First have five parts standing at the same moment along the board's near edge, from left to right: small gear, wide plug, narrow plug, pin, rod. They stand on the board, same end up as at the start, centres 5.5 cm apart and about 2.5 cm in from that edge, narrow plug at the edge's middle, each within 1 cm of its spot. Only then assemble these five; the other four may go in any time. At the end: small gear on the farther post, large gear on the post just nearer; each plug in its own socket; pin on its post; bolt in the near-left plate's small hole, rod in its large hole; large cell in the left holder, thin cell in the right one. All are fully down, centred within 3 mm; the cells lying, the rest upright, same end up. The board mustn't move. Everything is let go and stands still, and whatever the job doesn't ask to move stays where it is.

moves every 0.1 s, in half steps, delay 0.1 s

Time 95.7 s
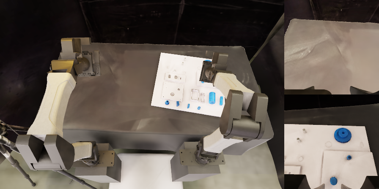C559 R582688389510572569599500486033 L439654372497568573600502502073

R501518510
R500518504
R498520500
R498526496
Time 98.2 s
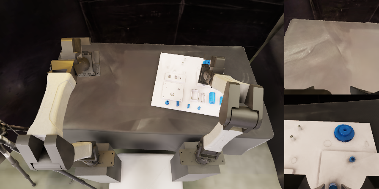C559 R583696391509571569599500487033 L439654372497568573600502502073

R500496500500500500467
R500496500500500500480
R500496500500502500488
R500496500500502500488
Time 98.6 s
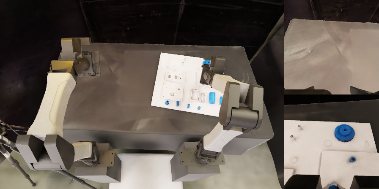C559 R582696391509571569599500488013 L439654372497568573600502502073

R500496500500502500488
R500482500
R498466500
R498446500
R498432500
R503426478500504500490
R507428452498508500490
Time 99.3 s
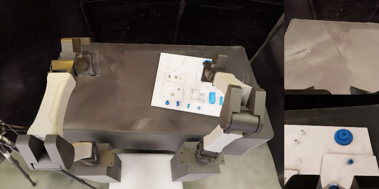C559 R582689392509570571599500488013 L439654372497568573600502502073

R506444424494510502490
R509462410492512502490
R512484400490514501490
R510510390486514503490
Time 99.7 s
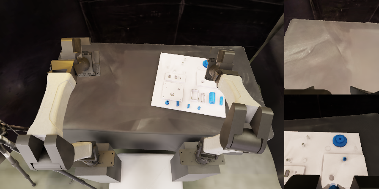C559 R583676384511567574599500486013 L439654372497568573600502502073

R508522388484514503490
R510524392486514503490
R508532398488514503490
R510544402490512501490
